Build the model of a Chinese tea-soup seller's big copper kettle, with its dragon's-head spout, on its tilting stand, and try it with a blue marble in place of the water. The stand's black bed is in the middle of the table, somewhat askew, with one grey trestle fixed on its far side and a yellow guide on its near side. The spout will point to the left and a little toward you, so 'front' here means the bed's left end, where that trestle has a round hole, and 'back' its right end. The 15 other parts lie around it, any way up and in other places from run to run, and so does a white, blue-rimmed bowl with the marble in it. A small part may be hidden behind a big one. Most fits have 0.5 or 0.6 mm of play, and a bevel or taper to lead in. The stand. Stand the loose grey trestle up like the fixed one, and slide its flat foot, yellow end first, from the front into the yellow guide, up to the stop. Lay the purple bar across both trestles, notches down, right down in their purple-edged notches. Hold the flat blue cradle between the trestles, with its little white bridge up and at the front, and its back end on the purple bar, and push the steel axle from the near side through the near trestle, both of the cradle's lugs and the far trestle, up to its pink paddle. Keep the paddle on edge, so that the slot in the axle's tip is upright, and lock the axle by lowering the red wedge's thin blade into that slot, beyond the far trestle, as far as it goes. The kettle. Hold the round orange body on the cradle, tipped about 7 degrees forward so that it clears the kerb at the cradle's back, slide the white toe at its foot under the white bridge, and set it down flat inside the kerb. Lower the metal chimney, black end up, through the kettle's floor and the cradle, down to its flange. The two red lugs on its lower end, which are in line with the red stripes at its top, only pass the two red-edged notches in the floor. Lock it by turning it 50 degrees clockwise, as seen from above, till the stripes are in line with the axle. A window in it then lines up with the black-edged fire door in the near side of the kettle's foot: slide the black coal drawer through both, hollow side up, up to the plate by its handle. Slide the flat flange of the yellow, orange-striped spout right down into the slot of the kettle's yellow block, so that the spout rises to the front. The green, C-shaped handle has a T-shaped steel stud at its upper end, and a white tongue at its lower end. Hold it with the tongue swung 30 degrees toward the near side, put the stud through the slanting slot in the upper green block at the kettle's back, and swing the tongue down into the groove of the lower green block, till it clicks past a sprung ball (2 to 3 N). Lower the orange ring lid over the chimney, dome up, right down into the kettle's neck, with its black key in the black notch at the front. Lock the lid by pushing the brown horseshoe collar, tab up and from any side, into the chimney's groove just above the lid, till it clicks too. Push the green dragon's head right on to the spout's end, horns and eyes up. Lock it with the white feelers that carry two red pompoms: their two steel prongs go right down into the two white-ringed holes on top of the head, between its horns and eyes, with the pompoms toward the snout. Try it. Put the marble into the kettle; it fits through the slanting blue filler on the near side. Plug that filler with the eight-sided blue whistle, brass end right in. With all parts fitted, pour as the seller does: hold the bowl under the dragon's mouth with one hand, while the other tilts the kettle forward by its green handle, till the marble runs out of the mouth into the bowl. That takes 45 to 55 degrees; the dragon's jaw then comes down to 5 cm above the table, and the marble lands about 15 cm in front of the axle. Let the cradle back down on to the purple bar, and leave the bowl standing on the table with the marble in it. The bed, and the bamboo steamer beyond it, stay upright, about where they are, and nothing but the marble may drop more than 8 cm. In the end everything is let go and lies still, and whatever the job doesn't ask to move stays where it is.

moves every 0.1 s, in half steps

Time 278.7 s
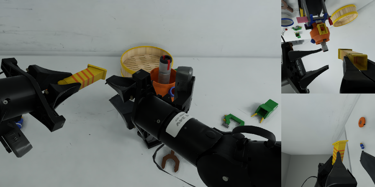C543 R486564322430507571507600497043 L467561322556536575433467566022

R564532524475516489500 L515492513518516529490
R571538520473518490500 L516492515519518533490
R562532516477516493500 L514492511520514528490
R566536509474516492500 L517494512520516528490
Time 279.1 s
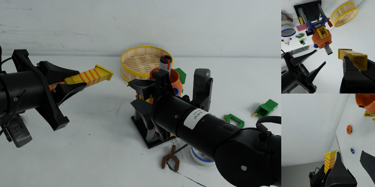C543 R496570326437520575512598484043 L470561324557539572445453569022

R571538507471516494500 L517494514521518532490
R561532503475512494500 L512490517519514527490
R562536496472512495500 L514490516520514528490
R568540489469514494500 L516492517521516532490
